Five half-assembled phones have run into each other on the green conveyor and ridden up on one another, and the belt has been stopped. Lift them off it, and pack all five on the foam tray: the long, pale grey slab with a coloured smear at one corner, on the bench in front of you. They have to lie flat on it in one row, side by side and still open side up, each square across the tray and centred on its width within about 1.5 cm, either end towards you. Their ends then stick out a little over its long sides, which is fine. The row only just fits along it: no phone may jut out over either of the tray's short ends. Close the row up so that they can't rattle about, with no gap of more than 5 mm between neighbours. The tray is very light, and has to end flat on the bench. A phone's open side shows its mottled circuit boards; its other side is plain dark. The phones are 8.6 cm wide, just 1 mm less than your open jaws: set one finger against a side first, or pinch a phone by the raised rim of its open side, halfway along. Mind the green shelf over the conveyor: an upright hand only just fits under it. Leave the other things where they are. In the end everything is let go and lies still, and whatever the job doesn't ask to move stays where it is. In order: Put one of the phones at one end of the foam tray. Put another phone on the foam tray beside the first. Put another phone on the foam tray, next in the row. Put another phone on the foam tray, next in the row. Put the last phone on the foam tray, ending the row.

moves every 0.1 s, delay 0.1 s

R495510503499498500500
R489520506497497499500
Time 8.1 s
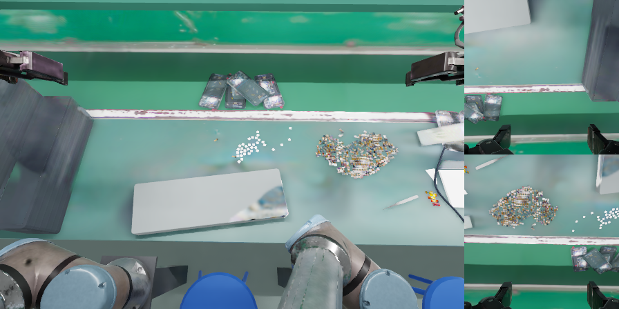C565 R594587330500587550400500500088 L415589333500588547400498504088

R478541512495494499487
R468559517493491498487
R460575521491488497478
R454586524489486497478
R450593526488485497475
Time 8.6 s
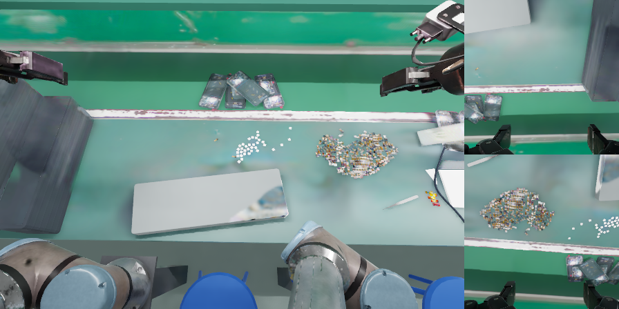C565 R586603335497590544400501491074 L415589333500588547400498504088

R447597527488485497482
R446598527488485496477
R446599527488485496481
R446599526488484496477
R446599526488484496481
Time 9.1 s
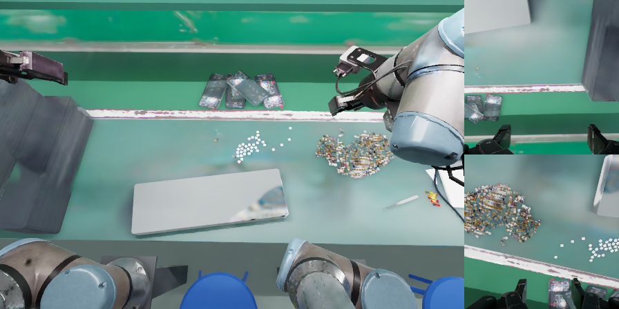C565 R570632344495595531403503475052 L415589333500588547400498504088

R445599527487484496477
R445599528487484496481
R443596532488484496478
R442593536488484496482
R439584546489483496482
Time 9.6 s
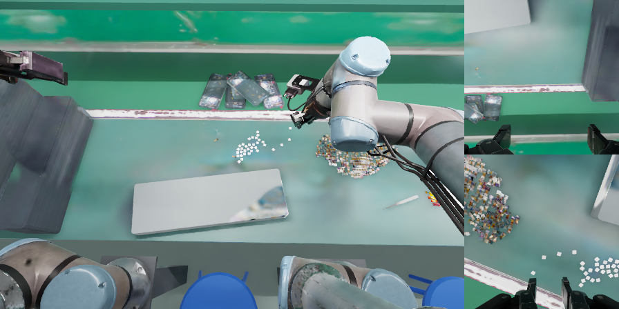C565 R554661353494598517409502459028 L415589333500588547400498504088

R437577554490483496486
R434563565491482496489
R433551574492482496492
R433537581493483496500
R433527586494483496500
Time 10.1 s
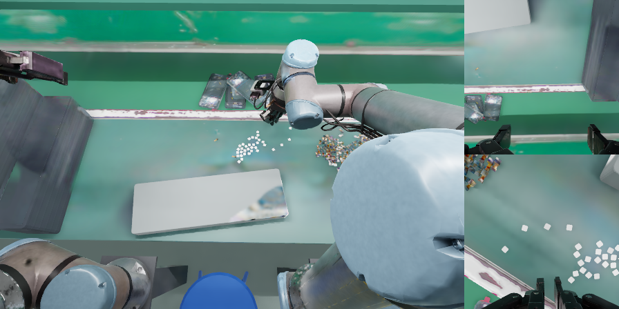C565 R535680371496600507418501443013 L415589333500588547400498504088

R437519586495485497500
R441514585496487497500
R450509578497490498500
R457506573498493499500
R465504563499496499500
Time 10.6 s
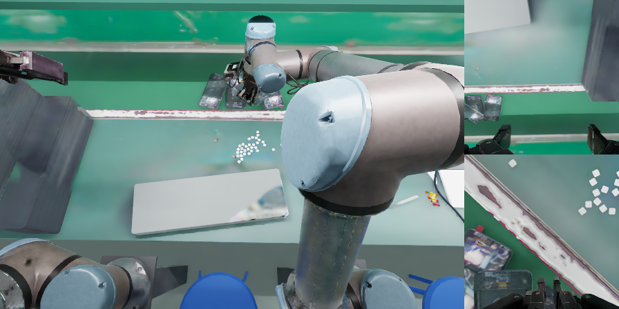C565 R518685397498600502426500432012 L415589333500588547400498504088

R472503554
R480502538
R487501524
R493501513
R496501506
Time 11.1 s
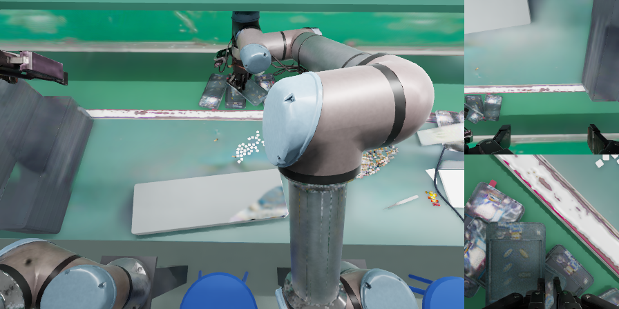C565 R511686410499600501427500431012 L415589333500588547400498504088

R498501503
hold
hold
hold
hold
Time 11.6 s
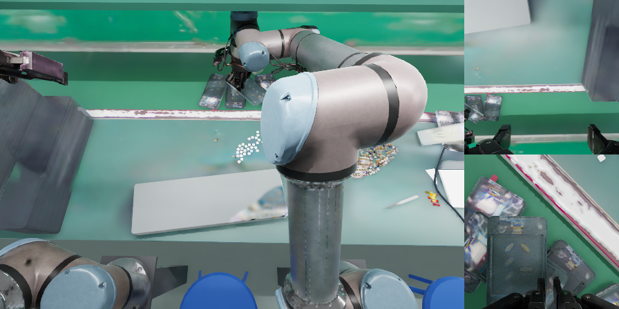C565 R511686411499600501428500431012 L415589333500588547400498504088

hold
R501501499
R502501500
R502502500
R502502501
R503502502
R503502502
R504503502
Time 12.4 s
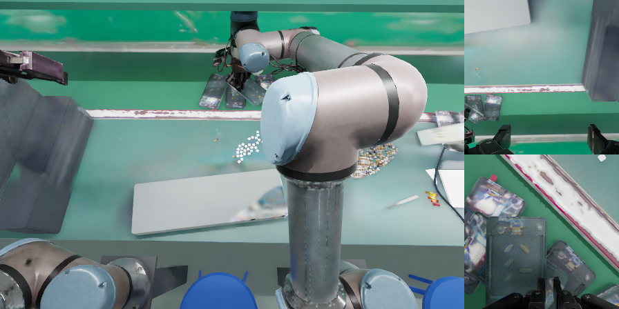C565 R511686411499600501428500431012 L415589333500588547400498504088

R503503502500501501500
R503504501
R502504501
R502505501
R502505501
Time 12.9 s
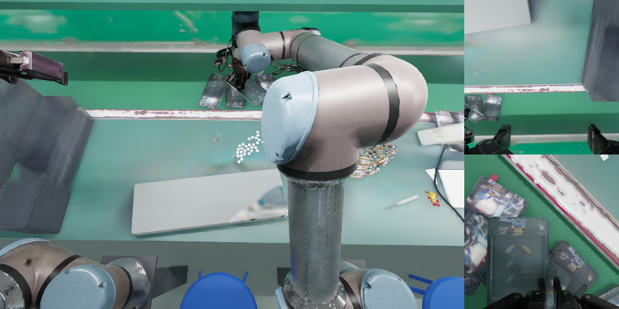C565 R511687411498600502427500431012 L415589333500588547400498504088

R501504501
R501504501
R501504501
R501505500
R501505500
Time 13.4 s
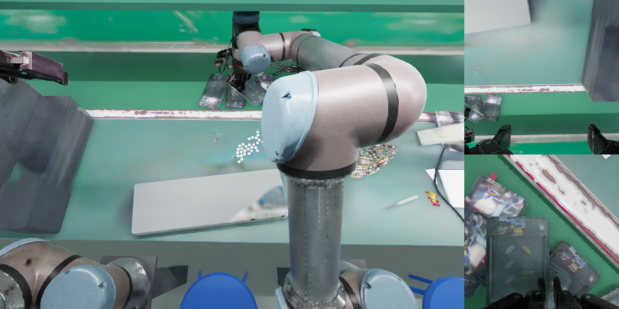C565 R512688411498600502427500431012 L415589333500588547400498504088

R501504500
R501504500
R501504501
R501505501
R501505501
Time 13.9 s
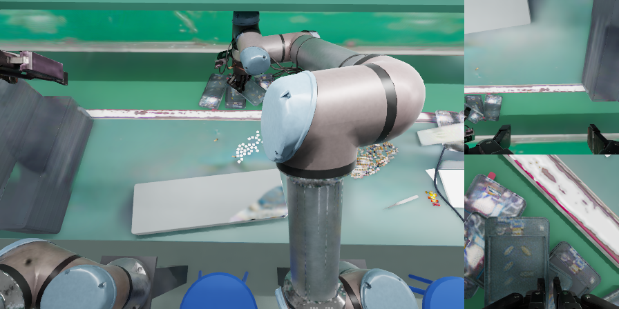C565 R512690411498600502427500432012 L415589333500588547400498504088

R501503501
R500503500
R500503500
R500503500
R500504500
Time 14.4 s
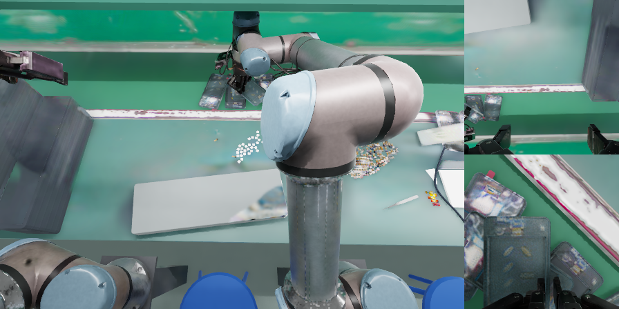C565 R512691411498600502427500432012 L415589333500588547400498504088

R500503500
R500503500
R500503500
R500503500
R500503500
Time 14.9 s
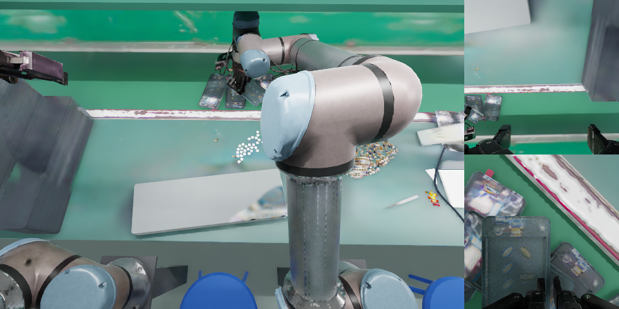C565 R512692411498600502427500432012 L415589333500588547400498504088

R500503500
R500503500
R500503501
R500503501
R500504501
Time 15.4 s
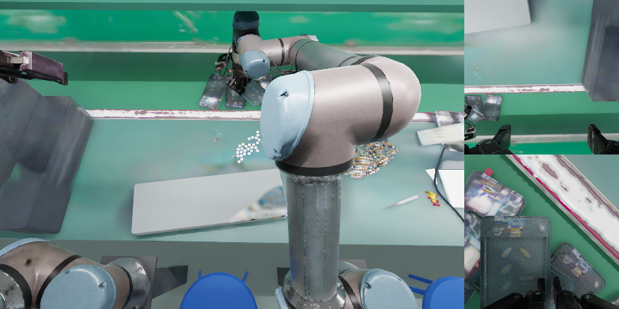C565 R512693411498600502427500432012 L415589333500588547400498504088

R500500500
hold
R500499499
R500498499
R500498498
R500497498
R501496498
R500495499
R500494500
R500495501
R500495501500500500488
R500495502501500500488
R500495502501500500488
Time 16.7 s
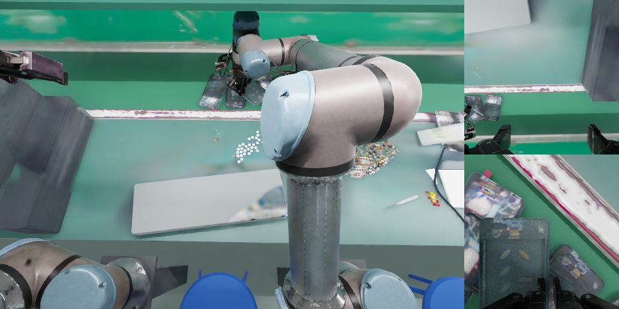C565 R512692410498600501427499432012 L415589333500588547400498504088

R500496502
R500496501500500500494
R500497501500500500495
R500498501500500500495
hold
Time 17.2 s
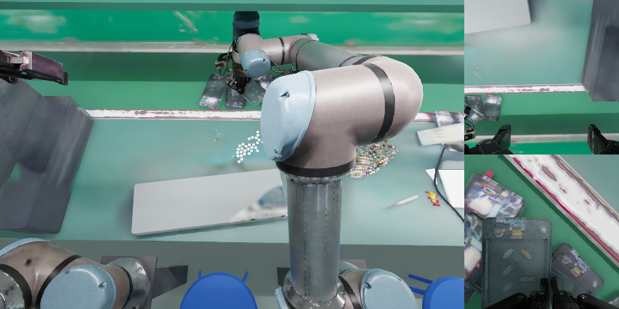C565 R512691411498600501427500432005 L415589333500588547400498504088

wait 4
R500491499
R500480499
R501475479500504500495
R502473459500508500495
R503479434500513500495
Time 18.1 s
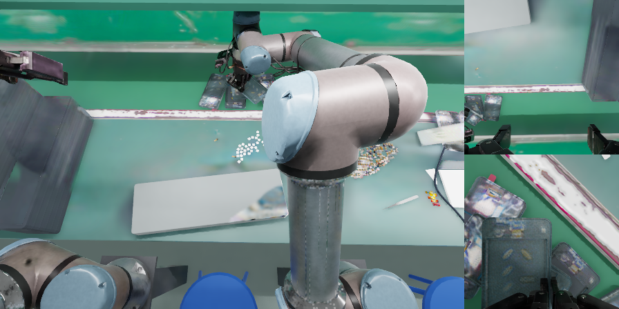C565 R512686409498600502426500433005 L415589333500588547400498504088

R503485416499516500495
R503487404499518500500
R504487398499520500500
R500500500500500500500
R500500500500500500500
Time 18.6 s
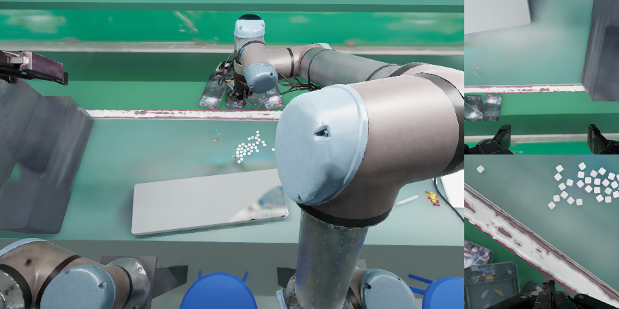C565 R513681384499600501416499446000 L415589333500588547400498504088

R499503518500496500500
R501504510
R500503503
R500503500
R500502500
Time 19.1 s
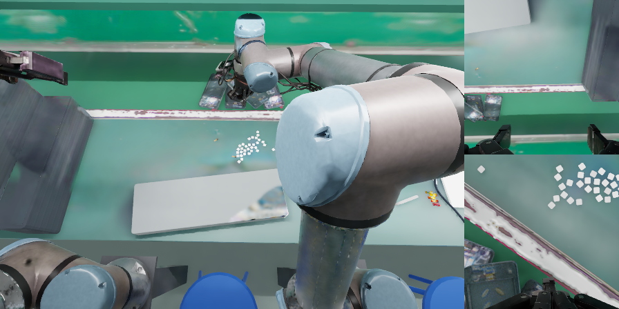C565 R513682389498600502417500444000 L415589333500588547400498504088

R500502499
R499506503500498500514
R499509507500495500500
R497514520500491500512
R496518532500488499512
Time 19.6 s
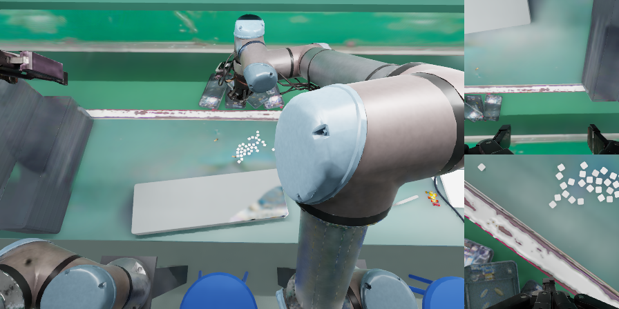C565 R513683390498600501419499441007 L415589333500588547400498504088

R497517543500490499505
R497515550500492499500
R499511549500496500500
R499508545
R500505532
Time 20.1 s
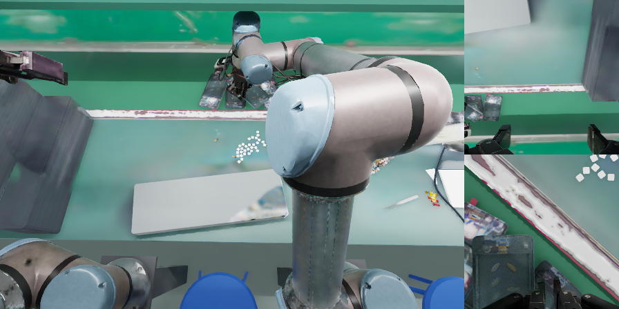C565 R512688403499600501424500435013 L415589333500588547400498504088

R500503521
R500501511
R500500505
R500500502
hold
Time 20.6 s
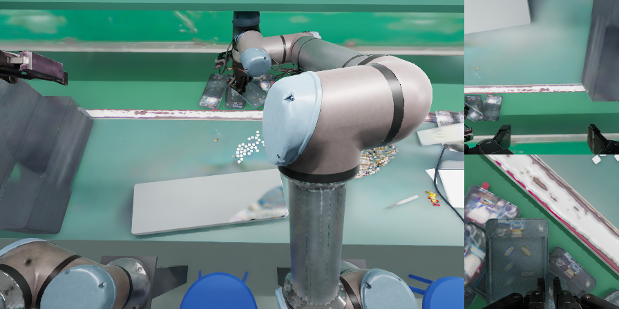C565 R512688408499600501424500435013 L415589333500588547400498504088

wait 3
R500501500
R500502500500499500500
R500503501
R499504501500498500500
R499504501
R499504501500498500500
R499504501
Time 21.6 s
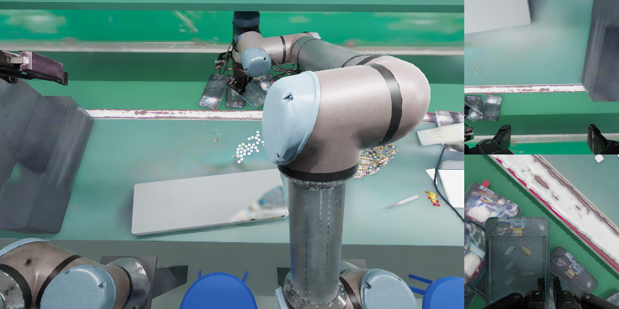C565 R512689409499600501425500434013 L415589333500588547400498504088

R500503501
R500503501
R500503500
R500503500
R500503500
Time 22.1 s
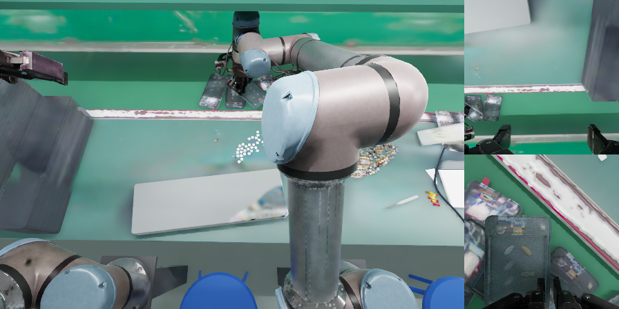C565 R512690409499600501426500433013 L415589333500588547400498504088

R500503500
R500504500
R500504500
R500504500
R500504499
